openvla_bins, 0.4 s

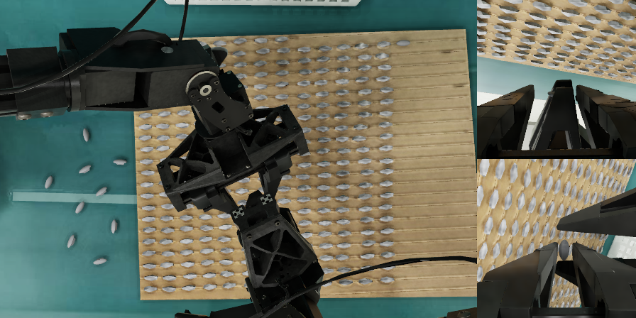R 22 57 587, -27 -58 77, -35 -69 -64, 6. L 15 44 587, 26 57 78, 91 -42 0, 29. Camera 686, -3 -5 -100

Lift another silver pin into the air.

154 125 124 114 129 135 10 101 136 131 135 124 134 125
